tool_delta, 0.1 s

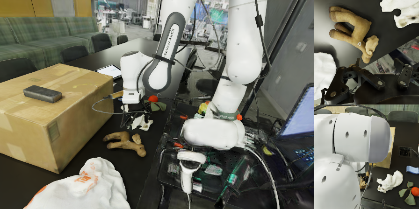R -18 494 565, 18 98 -7, 75 -9 65, 88. Camera 629, 8 53 84, 99 -14 0

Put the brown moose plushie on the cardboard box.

R493482516500497498500
